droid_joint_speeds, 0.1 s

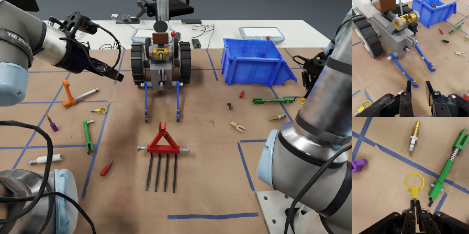R joints 52 -76 119 -132 -86 -155, 474 -560 66, 1 6 -100, 89 45 4, 5. L joints -79 -66 -145 -34 52 43, 392 142 228, 44 -56 -70, -68 -72 14, 27. Camera -127 -1 562, 71 -5 -70, -5 -100 1

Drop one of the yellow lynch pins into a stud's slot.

[0.06, -0.17, 0.08, 0.17, 0.17, 0.14, 1.00, -0.57, -0.30, -0.08, 1.00, 0.42, -1.19, 0.70]
